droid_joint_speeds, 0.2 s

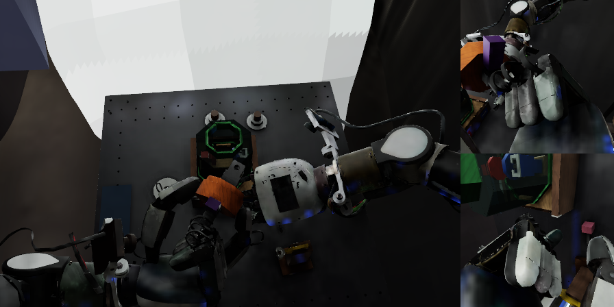R joints -23 -68 70 -101 45 -12, 413 -69 51, -24 5 -97, 1 -100 -5, 35, tips 40 100 67, 43 40 73, 23 74 2, 36 73 -13, 47 71 -29. L joints 47 -49 52 63 -63 153, 358 38 226, 81 -59 0, -58 -80 -15, 55, tips 33 -112 79, 31 -30 82, 25 -73 17, 41 -70 5, 56 -67 -8. Camera 160 47 690, 50 -6 -86, -13 -99 0

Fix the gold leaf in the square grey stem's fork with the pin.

[0.03, 0.02, -0.01, -0.02, 0.03, 0.05, 0.67, 0.000, 0.000, 0.000, 0.000, 0.000, 0.000, 0.000, 0.000, 0.000, 0.000, 0.000, 0.000, 0.000, 0.000, 0.000, 0.21, -0.04, 0.03, 0.25, -0.33, 0.02, 0.88, 0.000, 0.000, 0.000, 0.000, 0.000, 0.000, 0.000, 0.000, 0.000, 0.000, 0.000, 0.000, 0.000, 0.000, 0.000]
